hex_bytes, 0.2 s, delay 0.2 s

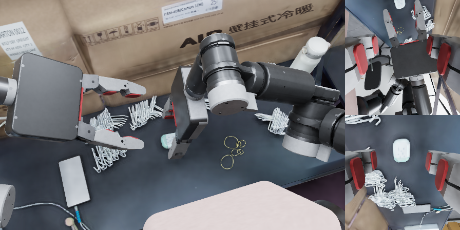R -3 829 300, -19 98 -2, 12 0 -99, 106. L -80 632 269, 73 68 11, 4 -20 98, 105. Camera 897, 0 92 40, 100 0 0

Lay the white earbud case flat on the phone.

80780C817800800800680800800800800800800012
